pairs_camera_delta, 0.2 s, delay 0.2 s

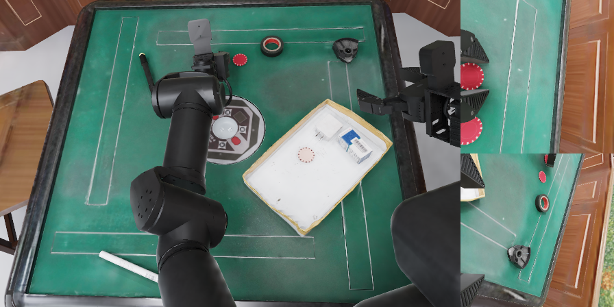R 322 -158 865, -33 -38 86, 89 -43 15, 108. L -50 -257 1047, -4 -37 93, 99 -13 -1, 38. Camera 848, -6 -43 -90

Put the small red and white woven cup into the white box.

L: position x=+0 y=-13 z=-22 rotation rx=+0.7 ry=+0.2 rz=+0.0 grip=-38
